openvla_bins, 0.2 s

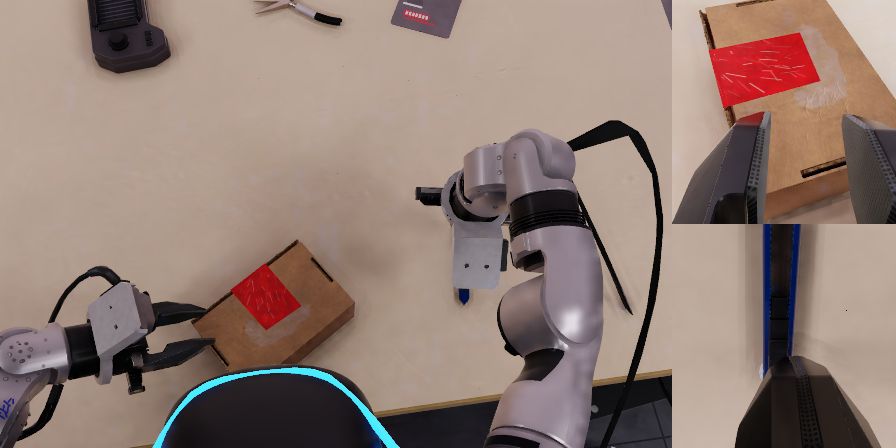R 147 1 828, 0 28 96, -100 -3 1, 0. L -139 106 711, 86 -11 50, 34 86 -39, 29. Camera 791, -1 -40 -92

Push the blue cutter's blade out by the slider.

129 132 134 128 129 127 0 128 128 128 128 128 128 93
